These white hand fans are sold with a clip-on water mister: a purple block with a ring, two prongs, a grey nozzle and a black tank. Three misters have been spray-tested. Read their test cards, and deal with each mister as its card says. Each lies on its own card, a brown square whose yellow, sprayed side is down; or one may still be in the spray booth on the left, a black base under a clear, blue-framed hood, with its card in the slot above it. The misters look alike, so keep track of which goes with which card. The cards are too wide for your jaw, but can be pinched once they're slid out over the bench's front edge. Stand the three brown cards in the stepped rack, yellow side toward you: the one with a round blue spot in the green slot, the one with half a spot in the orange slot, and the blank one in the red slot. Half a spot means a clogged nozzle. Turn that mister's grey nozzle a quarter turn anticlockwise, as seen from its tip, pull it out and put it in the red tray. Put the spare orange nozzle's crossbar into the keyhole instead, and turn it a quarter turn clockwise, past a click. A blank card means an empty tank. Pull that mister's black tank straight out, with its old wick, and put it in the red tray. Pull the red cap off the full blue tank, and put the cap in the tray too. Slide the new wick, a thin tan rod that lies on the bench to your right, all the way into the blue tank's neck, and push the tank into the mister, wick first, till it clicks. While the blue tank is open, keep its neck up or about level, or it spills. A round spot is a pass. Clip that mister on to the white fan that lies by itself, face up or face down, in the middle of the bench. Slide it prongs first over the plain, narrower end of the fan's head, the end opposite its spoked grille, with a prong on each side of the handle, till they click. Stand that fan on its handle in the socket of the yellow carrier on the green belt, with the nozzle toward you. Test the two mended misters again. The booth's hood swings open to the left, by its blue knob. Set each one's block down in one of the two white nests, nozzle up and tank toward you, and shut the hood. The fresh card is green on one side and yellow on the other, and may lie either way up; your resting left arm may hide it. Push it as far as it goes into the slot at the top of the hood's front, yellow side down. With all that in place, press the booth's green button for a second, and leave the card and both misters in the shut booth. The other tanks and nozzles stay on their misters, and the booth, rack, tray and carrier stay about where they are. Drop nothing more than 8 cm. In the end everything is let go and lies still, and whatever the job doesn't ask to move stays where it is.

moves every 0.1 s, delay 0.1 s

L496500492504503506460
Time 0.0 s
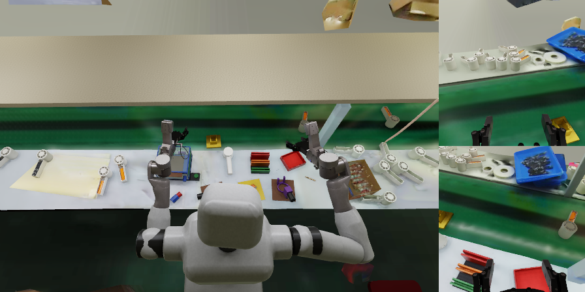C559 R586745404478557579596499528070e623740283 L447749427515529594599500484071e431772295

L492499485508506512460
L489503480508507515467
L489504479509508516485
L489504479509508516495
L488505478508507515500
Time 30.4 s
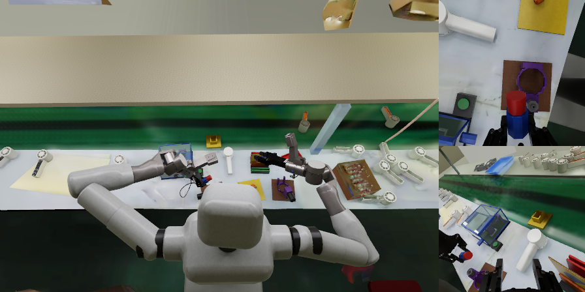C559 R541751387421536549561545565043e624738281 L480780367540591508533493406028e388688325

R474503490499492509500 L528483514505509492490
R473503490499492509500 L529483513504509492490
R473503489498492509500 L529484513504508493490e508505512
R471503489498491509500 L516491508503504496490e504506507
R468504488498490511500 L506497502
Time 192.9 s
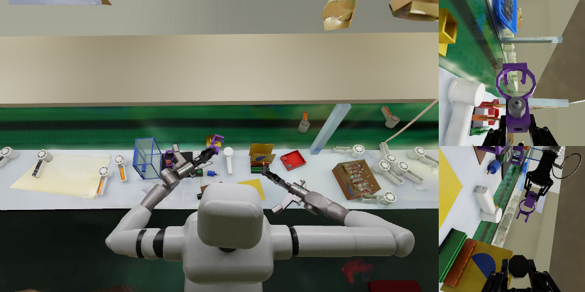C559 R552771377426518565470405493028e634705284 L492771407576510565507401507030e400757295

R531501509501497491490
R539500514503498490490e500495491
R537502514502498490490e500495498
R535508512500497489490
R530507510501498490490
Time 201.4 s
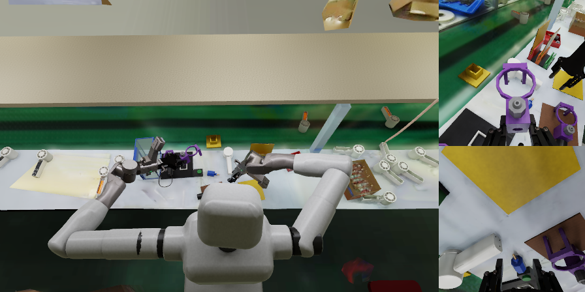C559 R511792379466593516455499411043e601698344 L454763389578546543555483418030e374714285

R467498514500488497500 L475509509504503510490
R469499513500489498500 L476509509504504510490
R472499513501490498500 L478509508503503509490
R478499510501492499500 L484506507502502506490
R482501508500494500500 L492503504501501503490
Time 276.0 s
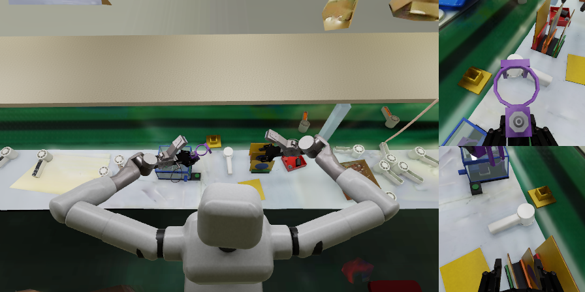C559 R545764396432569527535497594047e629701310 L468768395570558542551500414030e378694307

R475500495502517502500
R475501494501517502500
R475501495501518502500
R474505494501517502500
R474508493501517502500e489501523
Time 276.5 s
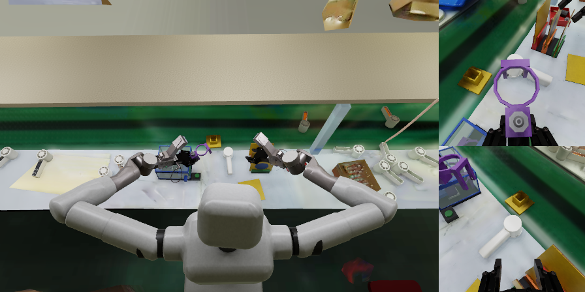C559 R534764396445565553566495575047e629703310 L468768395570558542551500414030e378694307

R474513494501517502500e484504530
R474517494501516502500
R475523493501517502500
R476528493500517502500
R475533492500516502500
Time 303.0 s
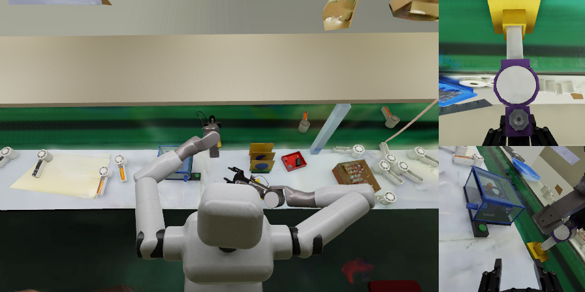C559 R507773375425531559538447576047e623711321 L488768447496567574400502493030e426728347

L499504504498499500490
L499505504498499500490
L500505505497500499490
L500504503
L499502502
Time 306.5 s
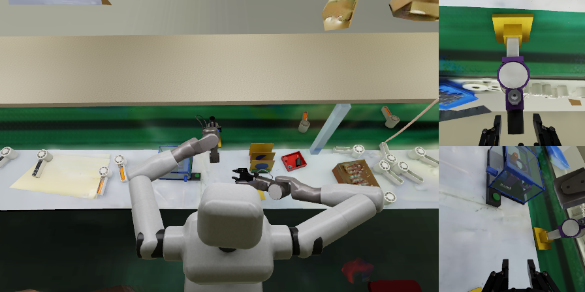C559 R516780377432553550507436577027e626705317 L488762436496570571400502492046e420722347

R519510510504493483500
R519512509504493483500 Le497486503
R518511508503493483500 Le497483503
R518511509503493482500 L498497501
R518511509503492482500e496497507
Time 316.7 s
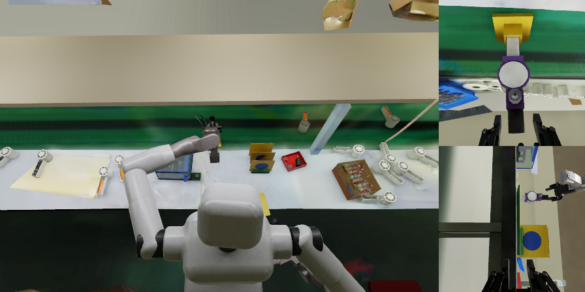C559 R565810328448500585500400500025e609737242 L488762435496570571400502492046e419709349

R501499502
R501499502
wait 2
R495500508
R491499514
R490498514
R493499507
R494499506
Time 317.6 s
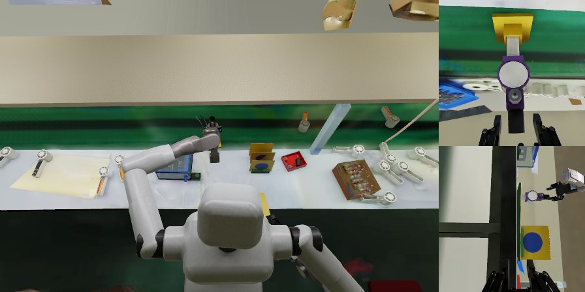C559 R562809333448500585499400499025e609738243 L488762435496570571400502492046e419709349

R494500507
R494499507
R495499506
R495499505
R494500505
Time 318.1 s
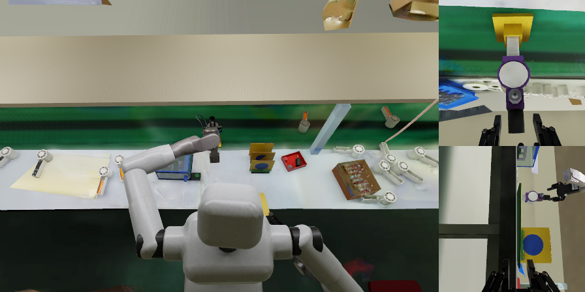C559 R560809336448500585499400499025e609740244 L488762435496570571400502492046e419709349

R494500505
R496499503500500501475
R498499501500500501475
R499500500500500500487
hold
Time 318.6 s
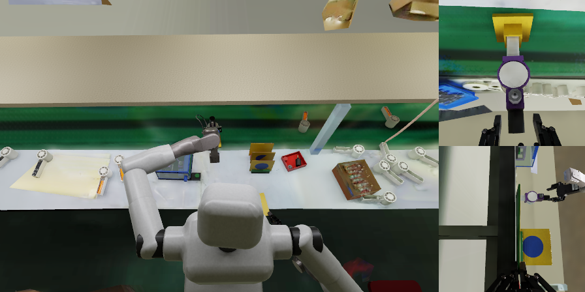C559 R559809338448499585500400499003e608740244 L488762435496570571400502492046e419709349

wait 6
R499487496499500501499 L500488500
R499473494 L500475500
R496473496493500505498 L501466501
R492481499486500510498 L500466501e499473500
R489483500484499512498 L499479501e499474500
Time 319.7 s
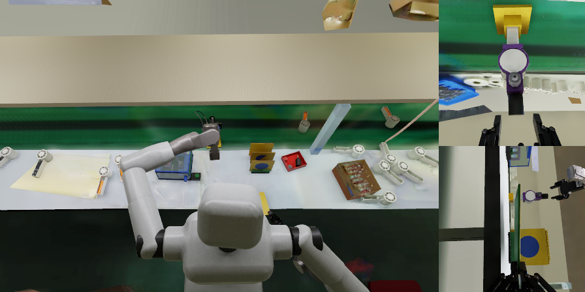C559 R558802337448504586506400508003e612733243 L489753435496571571400502492046e419705350

R488484501485499511498e517477508 L497490502
R488484502485500511498e517478510 L498500500
R487484501485499511498
R487484501485499511498 Le501485499
R488484501485499511498 Le501482499
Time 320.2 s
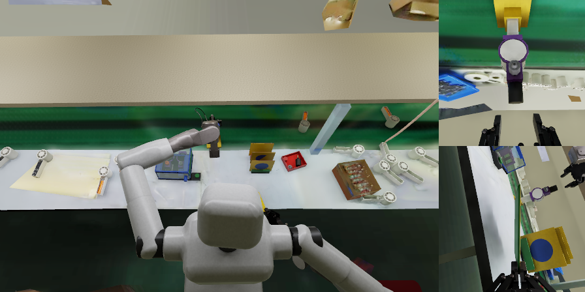C559 R552795338446517583526410536003e620722245 L489750435496570571400502492046e419699349

R486485501485499512498 L498498501
R486486502485500511498
R485486502486500511498
R483486502486499512498 Le502486499
R482488503485499511498 Le503483499
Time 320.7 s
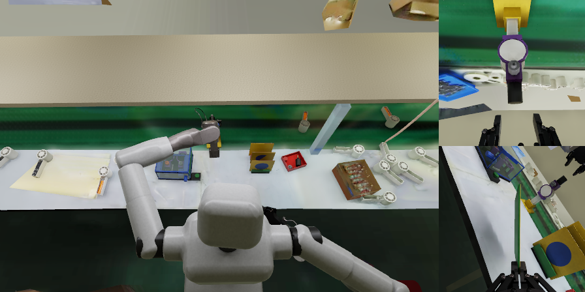C559 R545789339442528576544432559003e624715250 L488750435496570571400502492046e419694349

R481488503485500511498 L498498501
R481489503486500511498
R480490503486500511498
R479490504486500511498 Le503490499
R478490504486500511498 Le503487499
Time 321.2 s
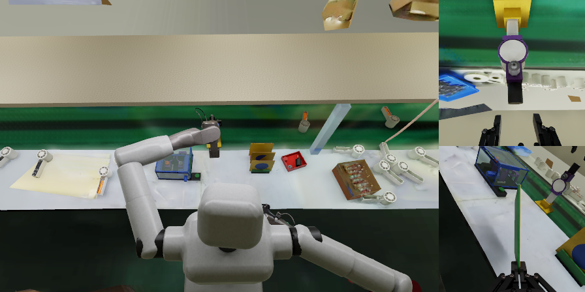C559 R535786340435536567556462574003e627714255 L488750435496570571400502492046e420690349

R477491504486500511498 L499498501
R475491504486500511498
R475492505486500511498
R475492506486500512498
R476492506486500512498 Le503489499
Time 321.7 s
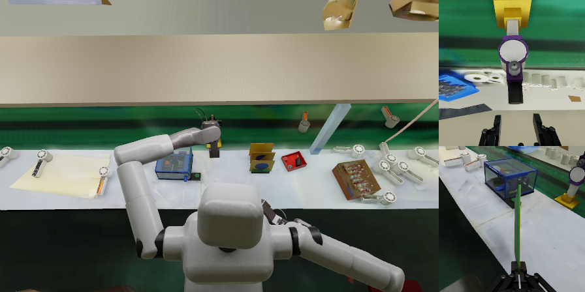C559 R523783341427539556560498580003e627720260 L488749435496570571400502492046e420687349

R476491506486500511498 Le504488499
R475491507486501511498 L498497501
R475491507487501511498
R474492507486501512498
R474495507485501511498
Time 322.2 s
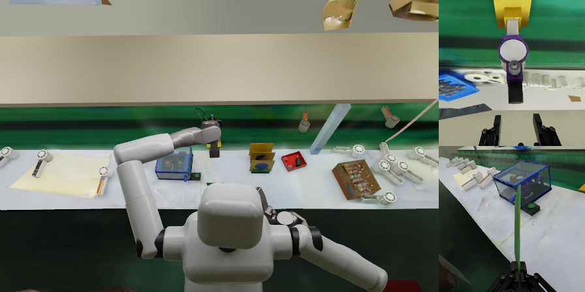C559 R510781342419537545557533576003e622734261 L488749436496570571400502492046e421684348

R472495506486501511498e481532508 Le503492499
R470496506486501512498e480531509 Le504491499
R470499506486501511498
R469499506485501511498
R468499506485501511498
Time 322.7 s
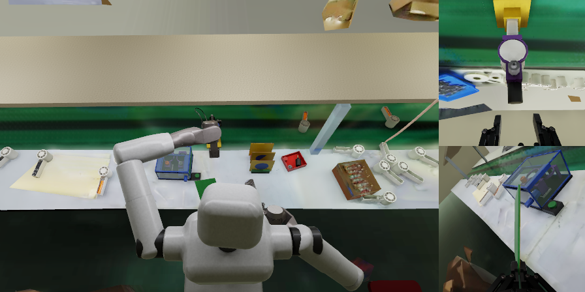C559 R495780343411530536546564562003e611750264 L488749435496570571400502492046e422682348

R467501506485501511498
R465502505485501511498
R464503505485501511498 Le504493499
R479502504491501506498e483512507 Le504492499
R479503504491501506498e483511508
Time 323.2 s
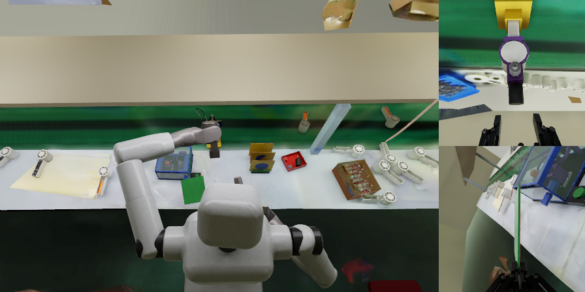C559 R478781345406520529531586541003e595763266 L489749435496570571400502492046e422681348

R471505504487501509498
R478504502491500506498
R478503503491500506498
R471504504487501508498
R477504502490501506498
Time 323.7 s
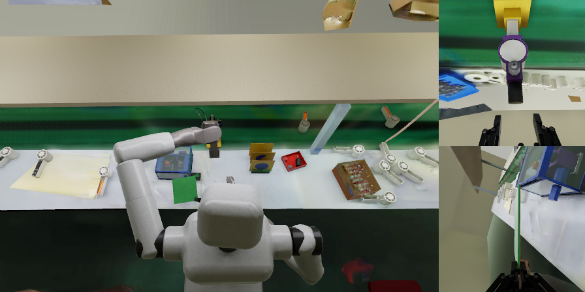C559 R466783346404512527519595525003e585768269 L488749435496570571400502492046e423680347

R481503502492500505498
R480504503491500506498 Le503494499
R480503502491500506498 Le504493499
R485502502493500504498
R489503504495500503498
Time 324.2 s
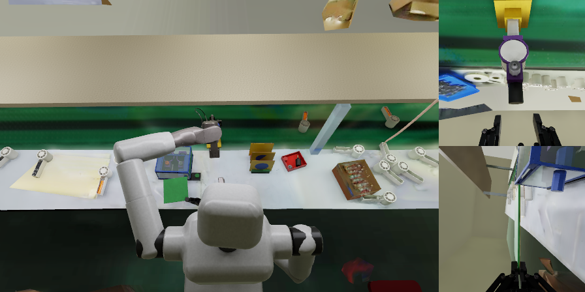C559 R456784346403505525508599509003e574772271 L488749435496570571400502492046e424678347

R491504505496501502498e495502509
R493504505497501502498e497502509
R494504504498500501498
R494504505498500501498
R494502505497500502498
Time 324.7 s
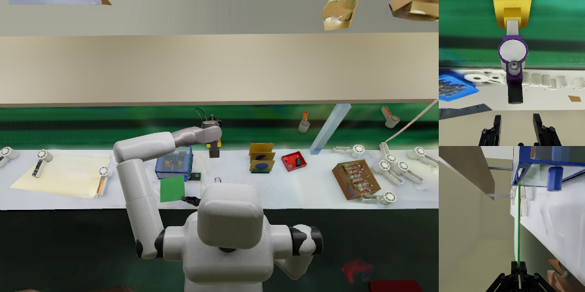C559 R451786348403502525503600503003e571772274 L488749435496570571400502492046e424678347

R494503505497500502498
R497502504
R499501503
Re503500504
Re504500504
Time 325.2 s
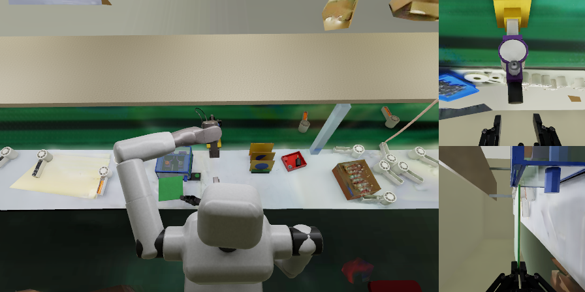C559 R449786349403501525501600500003e569773275 L488749435496570571400502492046e424678347

R501501501
R501502501
R501501501
R501501502
R501501502
R501502502
R501502502
R501502502
R501501501
R501501501
R500501503
R500501506500502499498
R499500507
R499500507
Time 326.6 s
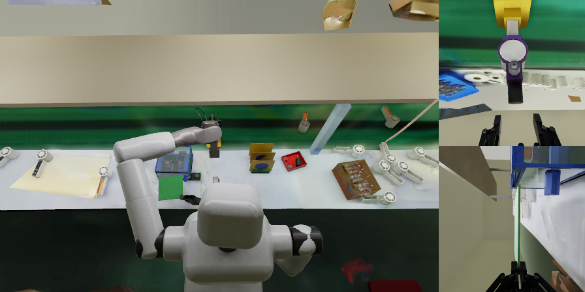C559 R449786350403501526501600501003e570773277 L488749435496570571400502492046e424678347

R500500508500502500498
R500500508
R500500507e504500509
R501500507e505500511
R501502505
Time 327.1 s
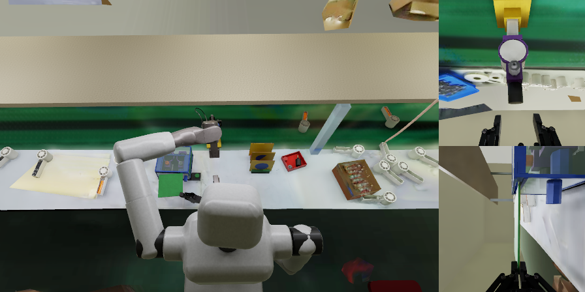C559 R449786353404500528500600500003e569773279 L488749435496570571400502492046e424678347

R500502505
R501502506
R502502506
R503502507
R504502508
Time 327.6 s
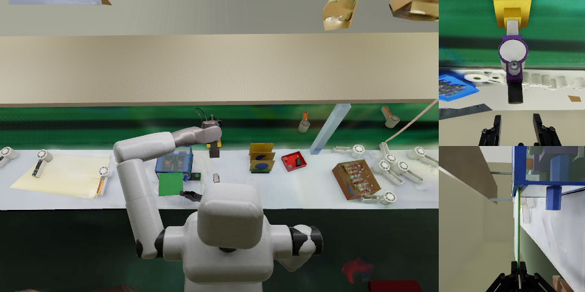C559 R449786355404500527501600501003e570773281 L488749435496570571400502492046e424678347

R503502506e505500507
R502502504e505500505
R501502501
R501502500
R501502500
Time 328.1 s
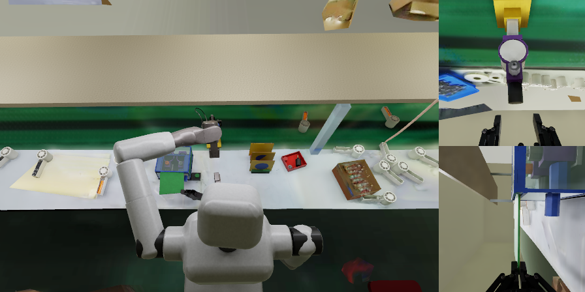C559 R450786357404501528501600501002e571773282 L488749435496570571400502492046e424678347

R501502500
R501502500
R501502500
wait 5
R500501501
R501501501
R500501502500501500499
R498501503500502500499
R497501503500503500499
R497501503500504500499
R497501502500504500499
R497501502500503500499e500500502
R497501503500503499499e501500503
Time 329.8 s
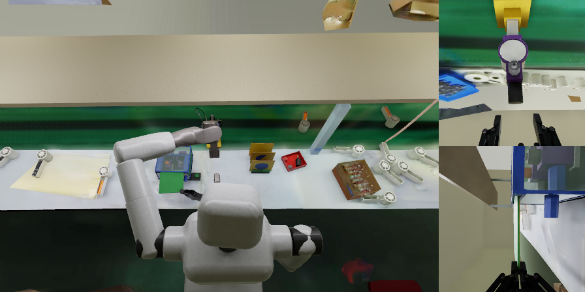C559 R449786358406500533500600500002e569773281 L488749435496570571400502492046e424678347

R497501503500503499499
R497500503
R497500502500503500499
R497501502500503500499
R496501502500503500499
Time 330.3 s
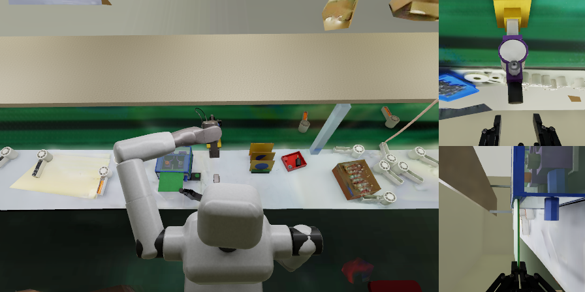C559 R448786359407501537501600500002e569773281 L488749435496570571400502492046e424678347

R497501505
R498501506e503500510
R499501506e505500512
R500501503
hold
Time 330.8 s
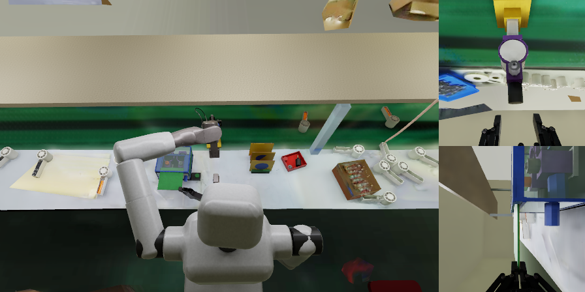C559 R447786361408501539501600500002e569773283 L488749435496570571400502492046e424678347

hold
hold
R500501512
R501501523
R502501529
R502500528
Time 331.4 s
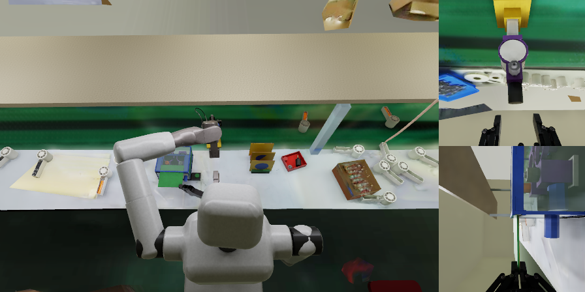C559 R447786367408501539501600500003e568773288 L488749435496570571400502492046e424678347

R501501519
R501501516500502500499e502498516
R501502515e503498517
R501503514
R501502512
